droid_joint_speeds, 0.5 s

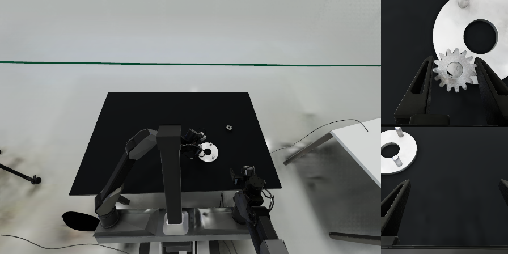R joints -1 1 -1 0 -2 0, 144 -339 133, 89 -3 -45, -3 -100 2, 94. L joints -63 125 -94 2 20 13, 317 -133 55, 36 -52 -77, -82 -57 -1, 42. Camera -128 -49 930, 56 -3 -82, -3 -100 2

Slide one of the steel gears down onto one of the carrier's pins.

[0.00, 0.00, 0.00, 0.00, 0.00, 0.00, 0.00, 0.00, 0.01, -0.01, 0.01, 0.00, 0.00, 0.69]
